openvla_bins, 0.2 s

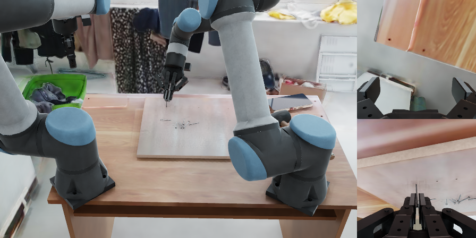R -38 -84 1432, -19 96 -20, 96 14 -24, 4. L -358 -199 1315, 1 80 60, 29 57 -77, 85. Camera 837, 0 -80 -60

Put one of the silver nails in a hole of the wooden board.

128 129 129 128 128 128 0 128 128 128 128 128 128 255
